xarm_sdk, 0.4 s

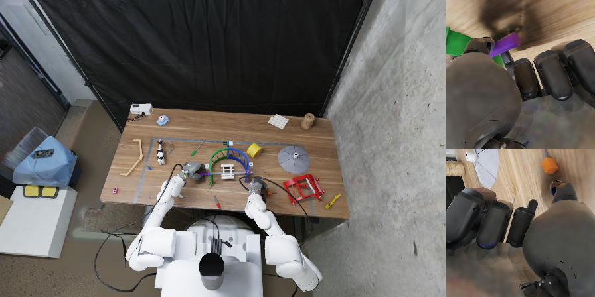R 387 -220 67, 18 -75 -64, -97 -22 -1, 31, tips -73 -143 230, -70 -182 230, -31 -138 134, -12 -143 127, 7 -146 125. L 494 127 26, 4 -39 -92, 100 8 1, 14, tips -49 158 217, -49 182 219, -18 147 127, 0 153 117, 17 159 112. Camera -125 -11 1378, 51 2 -86, 5 -100 1
right.set_servo_cartesian([387.3, -220.0, 67.2, -179.0, -50.4, -77.9])
right.set_gripper_position(272)
right.move_thumb(-73.3, -142.6, 230.0)
right.move_index(-69.7, -181.6, 230.4)
right.move_middle(-30.6, -137.6, 134.4)
right.move_ring(-12.2, -142.6, 127.0)
right.move_little(6.6, -146.1, 125.4)
left.set_servo_cartesian([493.7, 127.5, 26.3, 179.6, 22.8, 94.2])
left.set_gripper_position(124)
left.move_thumb(-48.8, 158.4, 217.1)
left.move_index(-49.4, 182.1, 218.6)
left.move_middle(-17.8, 147.0, 126.6)
left.move_ring(-0.4, 152.9, 117.1)
left.move_little(17.2, 158.9, 112.1)

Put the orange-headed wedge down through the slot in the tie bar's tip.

right.set_servo_cartesian([384.9, -230.6, 54.8, -180.1, -50.2, -78.2])
right.set_gripper_position(296)
right.move_thumb(-72.8, -143.4, 229.8)
right.move_index(-69.4, -180.8, 230.2)
right.move_little(6.6, -146.2, 125.3)
left.set_servo_cartesian([493.6, 127.5, 26.3, 179.6, 22.7, 94.2])
left.set_gripper_position(0)
left.move_thumb(-48.9, 158.1, 217.3)
left.move_index(-49.3, 181.8, 218.5)
left.move_ring(-0.4, 152.9, 117.3)
